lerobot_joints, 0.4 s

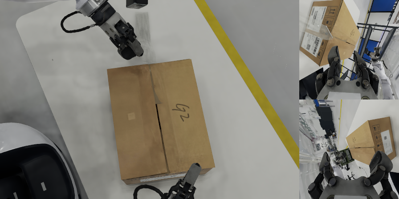R joints -44 -11 24 -106 70 -8 5, 434 -309 292, 72 47 -50, -42 -27 -87, 114. L joints 46 -61 -58 -86 -8 27 -50, 483 35 246, 33 -80 -51, 21 -46 86, 39. Camera 336 -331 1052, 14 28 -95, 89 -45 0
{"right_j1.pos": -44.2, "right_j2.pos": -11.3, "right_j3.pos": 24.2, "right_j4.pos": -105.6, "right_j5.pos": 69.7, "right_j6.pos": -7.9, "right_j7.pos": 5.0, "right_grip.pos": 99, "left_j1.pos": 45.7, "left_j2.pos": -60.6, "left_j3.pos": -58.3, "left_j4.pos": -86.4, "left_j5.pos": -7.6, "left_j6.pos": 27.5, "left_j7.pos": -49.7, "left_grip.pos": 34}

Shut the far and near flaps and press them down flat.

{"right_j1.pos": -44.2, "right_j2.pos": -11.3, "right_j3.pos": 24.2, "right_j4.pos": -105.6, "right_j5.pos": 69.7, "right_j6.pos": -7.9, "right_j7.pos": 5.0, "right_grip.pos": 100, "left_j1.pos": 44.6, "left_j2.pos": -55.5, "left_j3.pos": -62.3, "left_j4.pos": -92.6, "left_j5.pos": -10.4, "left_j6.pos": 32.1, "left_j7.pos": -53.4, "left_grip.pos": 93}
